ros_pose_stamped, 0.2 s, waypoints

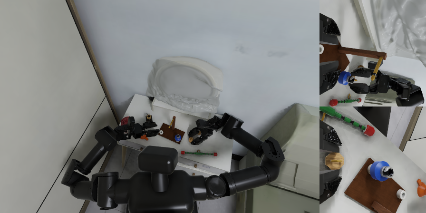R 362 -215 20, -11 61 -79, 98 19 0, 32. L 417 16 101, 27 -92 -28, -94 -31 12, 31. Camera -157 -5 1175, 57 0 -82, -3 -100 -2
right_pose: {position: {x: 0.3618, y: -0.2153, z: 0.0199}, orientation: {x: -0.602, y: -0.729, z: -0.210, w: 0.251}}
right_gripper: {position: 0.0316}
left_pose: {position: {x: 0.4166, y: 0.0161, z: 0.1009}, orientation: {x: 0.668, y: -0.438, z: 0.456, w: 0.392}}
left_gripper: {position: 0.0311}

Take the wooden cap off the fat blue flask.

right_pose: {position: {x: 0.3607, y: -0.2154, z: 0.0172}, orientation: {x: -0.602, y: -0.729, z: -0.207, w: 0.251}}
right_gripper: {position: 0.0000}
left_pose: {position: {x: 0.4396, y: 0.0455, z: 0.1168}, orientation: {x: 0.684, y: -0.426, z: 0.447, w: 0.389}}
left_gripper: {position: 0.0298}
